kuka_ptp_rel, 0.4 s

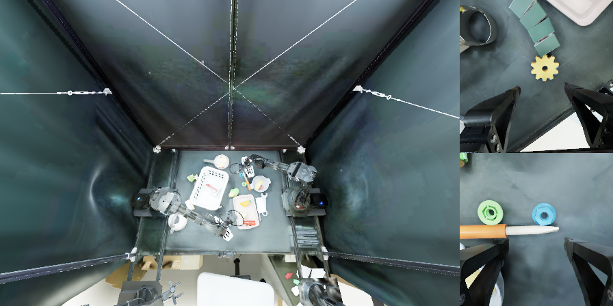R joints -34 14 15 9 55 -54, 202 -112 71, -6 14 -99, 96 28 -2, 57. L joints -25 24 -2 8 68 -74, -176 54 87, 11 -7 -99, -71 -70 -3, 60. Camera -231 25 1269, 44 -2 -90, -1 -100 2

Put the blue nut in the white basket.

R: PTP_REL {A1 -0.34, A2 0.72, A3 0.44, A4 0.86, A5 -1.07, A6 -0.68}
R: GRIP(55.7)
L: PTP_REL {A1 0.05, A2 1.26, A3 0.49, A4 -0.16, A5 -1.48, A6 -0.06}
